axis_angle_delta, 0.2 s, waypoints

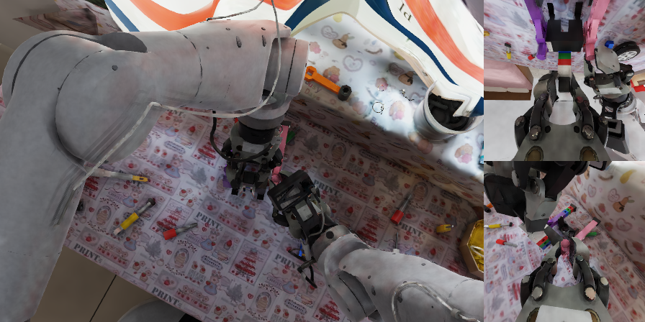R 392 79 91, 42 81 -42, 89 -46 -2, 15. L 364 123 141, -48 -13 -87, 28 -96 -1, 22. Camera 202 52 1030, 20 11 -97, 46 -89 0

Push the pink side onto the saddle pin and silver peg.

right position: -0.3 0.6 0.1; rotation: 0.95 -0.05 0.32 0.4; gripper: 0.0
left rotation: 0.72 -0.45 -0.53 0.1; gripper: 0.0
